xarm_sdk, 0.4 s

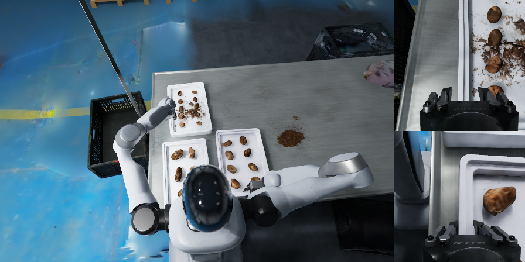R 167 -262 47, 7 33 -94, 100 -3 6, 28. L 716 159 106, 34 3 -94, 4 -100 -2, 48. Camera -146 28 1374, 51 -3 -86, -9 -100 -2
right.set_servo_cartesian([166.8, -262.4, 47.4, 176.2, -19.2, 89.5])
right.set_gripper_position(235)
left.set_servo_cartesian([716.5, 158.9, 106.0, -179.0, -20.2, 2.2])
left.set_gripper_position(401)

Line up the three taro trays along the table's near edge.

right.set_servo_cartesian([149.1, -244.8, 49.2, 176.9, -19.5, 91.0])
right.set_gripper_position(146)
left.set_servo_cartesian([716.5, 158.9, 106.0, -179.0, -20.3, 2.2])
left.set_gripper_position(412)
